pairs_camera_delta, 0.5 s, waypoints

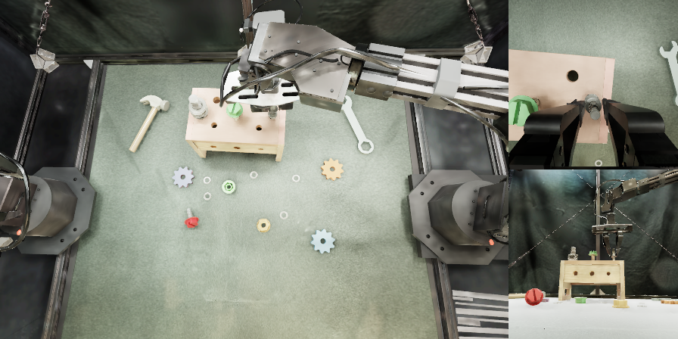R 36 -124 523, 11 3 99, 99 -4 -11, 18. L -362 36 405, 24 26 94, 3 -97 26, 49. Camera 645, -5 -25 -97

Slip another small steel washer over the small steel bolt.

R: grip=+13 | L: position x=+0 y=+0 z=+0 grip=+1
